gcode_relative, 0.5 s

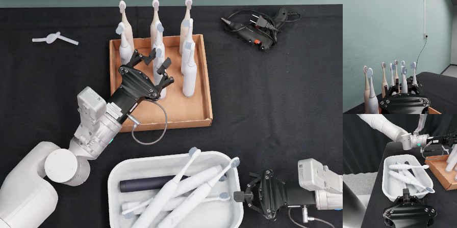R 368 -120 76, 3 96 -29, 100 -4 -1, 0. L 605 25 162, 74 -64 21, -66 -75 -1, 23. Camera 171 7 978, 37 0 -93, -1 -100 0

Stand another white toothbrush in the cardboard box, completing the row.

T2 G91 G1 X-41.7 Y17.0 Z-1.8 A4.6 B5.5 C0.0 S24.4
